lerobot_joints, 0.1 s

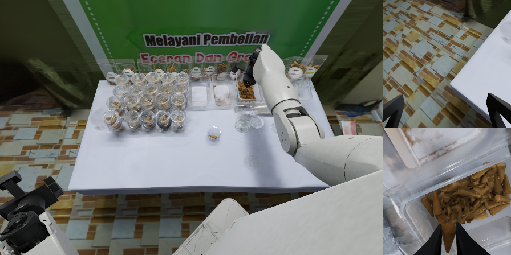R joints -18 -25 -33 54 72 -25 76, 497 -697 128, 10 -2 -99, 40 -91 6, 15. L joints -3 11 0 -109 1 54 1, 603 281 308, 79 6 -61, -3 -99 -14, 89. Torso joints -532. Base. Head -43 60. Camera 183 3 912, 36 -33 -87, -68 -73 -1
{"right_j1.pos": -17.9, "right_j2.pos": -24.5, "right_j3.pos": -32.8, "right_j4.pos": 54.0, "right_j5.pos": 72.0, "right_j6.pos": -24.7, "right_j7.pos": 76.2, "right_grip.pos": 17, "left_j1.pos": -2.9, "left_j2.pos": 10.7, "left_j3.pos": -0.2, "left_j4.pos": -109.1, "left_j5.pos": 1.5, "left_j6.pos": 53.8, "left_j7.pos": 1.1, "left_grip.pos": 99, "t1.pos": -532.4, "forward.pos": 0.0, "left.pos": 0.0, "turn_left.pos": 0.0, "pan.pos": -43.1, "tilt.pos": 60.3}

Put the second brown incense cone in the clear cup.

{"right_j1.pos": -14.8, "right_j2.pos": -22.4, "right_j3.pos": -31.8, "right_j4.pos": 60.3, "right_j5.pos": 71.4, "right_j6.pos": -27.3, "right_j7.pos": 78.0, "right_grip.pos": 11, "left_j1.pos": -2.9, "left_j2.pos": 10.7, "left_j3.pos": -0.2, "left_j4.pos": -109.1, "left_j5.pos": 1.5, "left_j6.pos": 53.8, "left_j7.pos": 1.1, "left_grip.pos": 99, "t1.pos": -532.4, "forward.pos": 0.0, "left.pos": 0.0, "turn_left.pos": 0.0, "pan.pos": -43.0, "tilt.pos": 60.4}
